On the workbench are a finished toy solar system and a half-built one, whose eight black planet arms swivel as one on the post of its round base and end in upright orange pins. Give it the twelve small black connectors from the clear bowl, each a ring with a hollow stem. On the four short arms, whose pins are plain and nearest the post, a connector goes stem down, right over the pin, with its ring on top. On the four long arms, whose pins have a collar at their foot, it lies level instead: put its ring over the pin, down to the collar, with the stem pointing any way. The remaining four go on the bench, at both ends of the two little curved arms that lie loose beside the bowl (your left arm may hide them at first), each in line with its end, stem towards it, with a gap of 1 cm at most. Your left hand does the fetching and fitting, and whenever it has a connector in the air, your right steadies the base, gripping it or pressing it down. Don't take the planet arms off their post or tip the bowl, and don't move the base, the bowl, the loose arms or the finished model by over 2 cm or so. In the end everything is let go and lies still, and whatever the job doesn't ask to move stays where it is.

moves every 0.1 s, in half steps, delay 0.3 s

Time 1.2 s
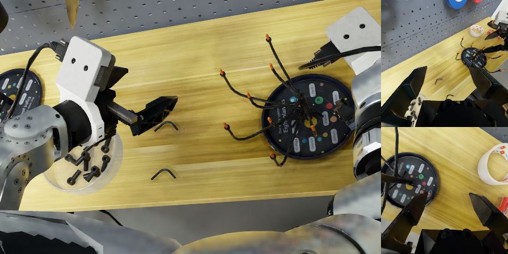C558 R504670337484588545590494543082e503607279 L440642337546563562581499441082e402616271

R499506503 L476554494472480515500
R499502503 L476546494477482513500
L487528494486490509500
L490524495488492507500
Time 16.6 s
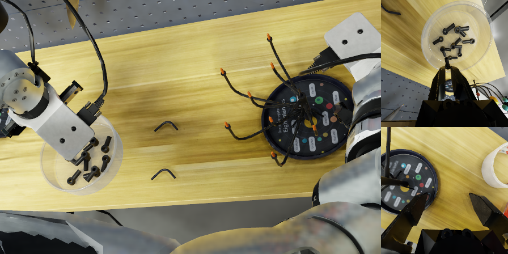C558 R504673338484587546590493544082e501606282 L403662338489599512427500432010e388591301

R502506493 L577486484
R502506493 L553488493
R502506493 L551488489503502501500
R501506491 L559486486501504502500
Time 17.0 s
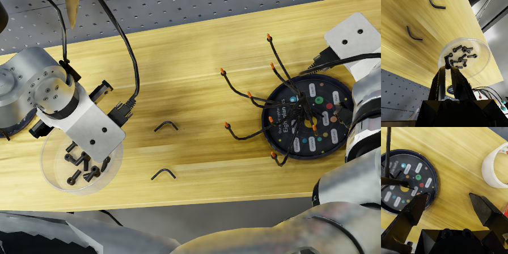C558 R504673338484587546590493544082e501606282 L415660335489599511426499433010e391594302

R502506493 L577482484501506502500
R502506493 L550488490
R502506493 L551488489501504502500
R502506493 L560484488501504502500
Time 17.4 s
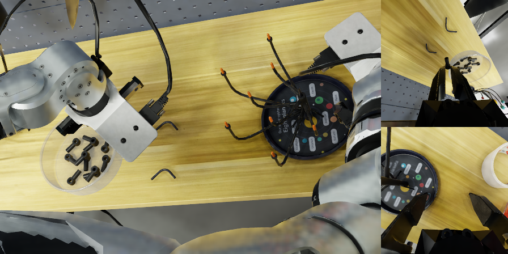C558 R504673338484587546590493544082e501606282 L427657332489599511425499434010e396596304

R502506493 L578480485503506501500
R502506493 L550486490
R502506493 L548484490501504504500e540486521
R502506493 L558478489501506504500e548480525
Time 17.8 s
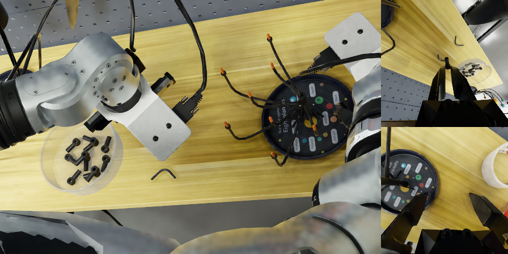C558 R504673338484587546590493544082e501606282 L438654330489599510423498436010e403597306

R502506493 L568476481499508503500
R502506493 L543488479
R502506493 L532486490
R502506493 L533484492500504500500e533478513
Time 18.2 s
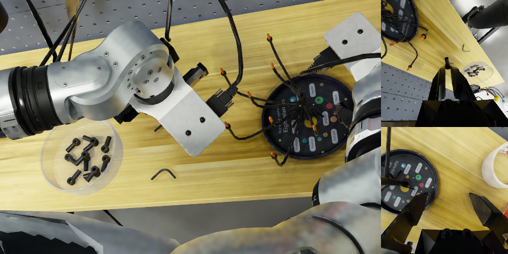C558 R504673338484587546590493544082e501606282 L449650328488599512421498439009e411596310

R502506493 L536482493e534472517
R502506493 L528488489498506501500
R502506493 L523494487
R502506493 L517496494
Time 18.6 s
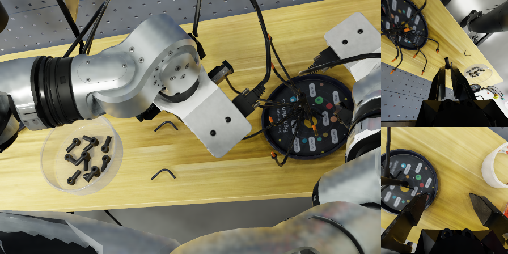C558 R504673338484587546590493544082e501606282 L454647328488598513420498440010e418594311

R502506493 L515496499
R502506493 L516494498502504499500e518478508
R502506493 L516492498504506499500e519472510
R502506493 L511502496
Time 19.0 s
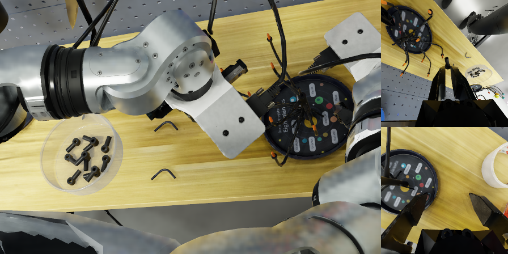C558 R504673338484587546590493544082e501606282 L457646326488599511419497441010e421591313

R502506493 L505512492501502497500
R502506493 L506510498
R502506493 L504506499
R502506493 L504502500
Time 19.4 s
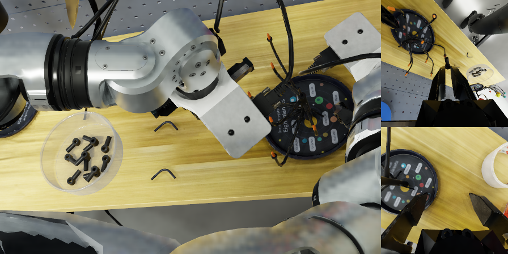C558 R504673338484587546590493544082e501606282 L459646326488599513418498443010e423588314

R502506493 Le503492503
R502506493 Le503492503
R502506493
R502506493
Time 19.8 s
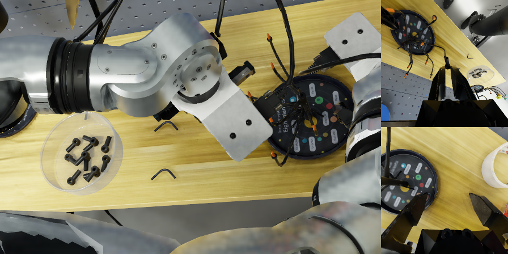C558 R504673338484587546590493544082e501606282 L460647326489599513418499443009e423589313

R502506493
R502506493
R502506493
R502506493
R501506491
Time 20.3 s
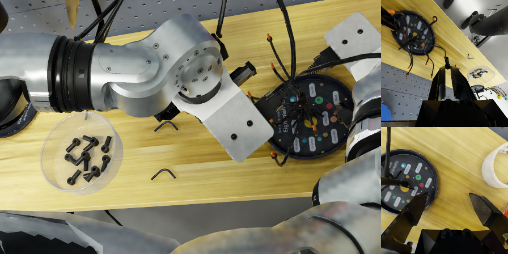C558 R504673338484587546590493544082e501606282 L460647325489599513418499443010e423588314

R502506493
R502506493
R502506493 L500502500
R502506493 L502502499499502498500
R502506493 L502504499
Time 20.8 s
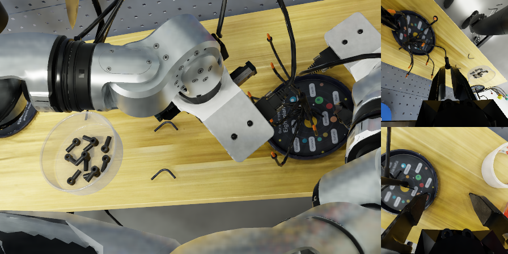C558 R504673338484587546590493544082e501606282 L460647325490599514418499443009e423588314

R502506493 L502506499497502497500
R502506493 L500508500
R502506493 L499510503
R502506493 L499510503501498497500
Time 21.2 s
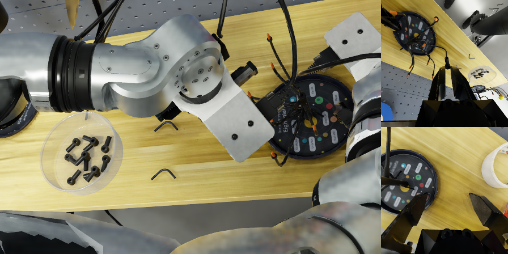C558 R504673338484587546590493544082e501606282 L460647325491599514417500444010e423588314

R502506493 L498510501
R502506493 L500508500e503494501
R503506492 L499508503e505494502
R502506493 L497508499
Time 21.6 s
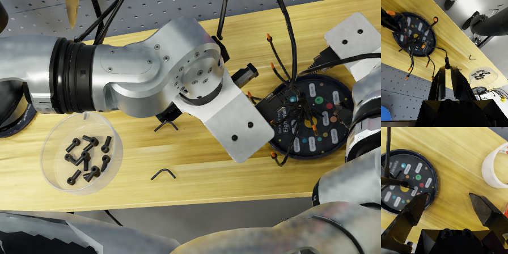C558 R504673338484587546590493544082e501606282 L460649325492599513417500444009e423589313

R501506491 L497510499
R503506492 L498510501
R502506493 L498510501
R502506493 L497514499
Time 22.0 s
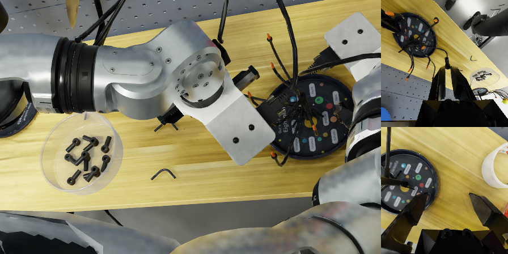C558 R504673338484587546590493544082e501606282 L461649326492599514417501444010e424588313

R502506493 L497516499
R501506491 L497516499
R502506493 L496514501
R502506493 L498510501
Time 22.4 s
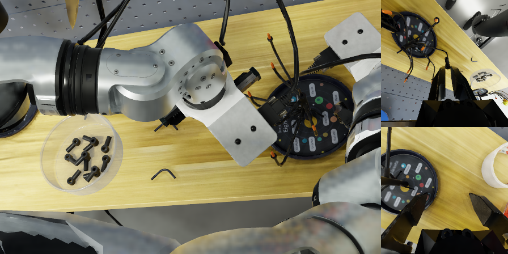C558 R504673338484587546590493544082e501606282 L461651325492599514417501444009e424589313

R502506493 L498506501
R502506493
R502506493
R502506493
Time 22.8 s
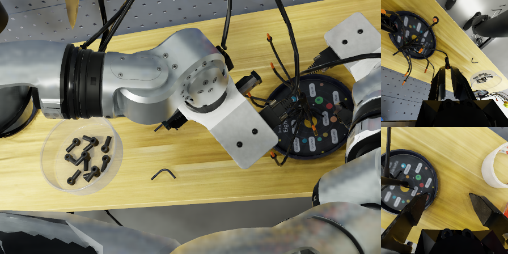C558 R504673338484587546590493544082e501606282 L461653326492599513418501443009e424590313

R502506493
R502506493
R501506491
R502506493 L500500500500500500514
R502506493 L500500500500500500509
R502506493
R502506493
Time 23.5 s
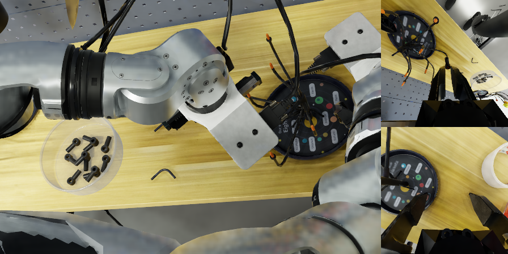C558 R504673338484587546590493544082e501606282 L461653326492599513418501443013e424590313

R501506491
R501506491
R502506493
R502506493 L498496501
